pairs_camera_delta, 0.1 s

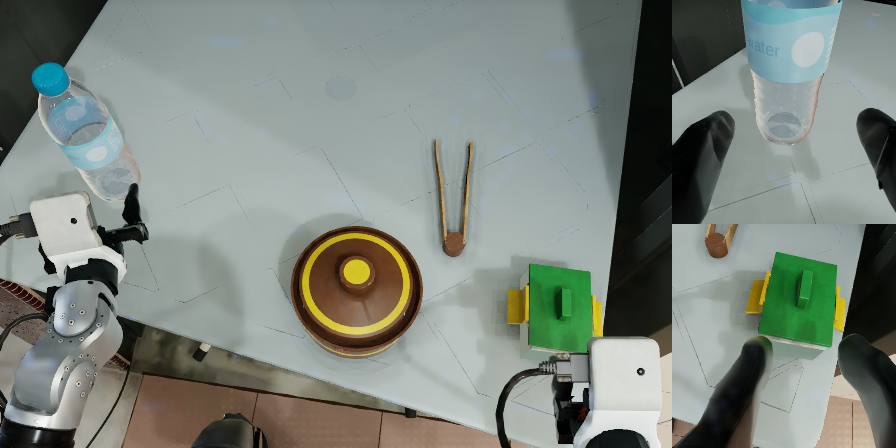R 233 135 563, 12 -43 89, 99 -3 -14, 34. L -265 -25 660, -19 -72 67, 98 -19 8, 69. Camera 681, 0 -44 -90

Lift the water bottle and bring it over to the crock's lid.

R: position x=+0 y=+0 z=+0 rotation rx=+0.0 ry=+0.1 rz=-0.1 grip=+1 | L: position x=-2 y=+1 z=+2 rotation rx=+0.7 ry=-1.0 rz=-0.9 grip=+1
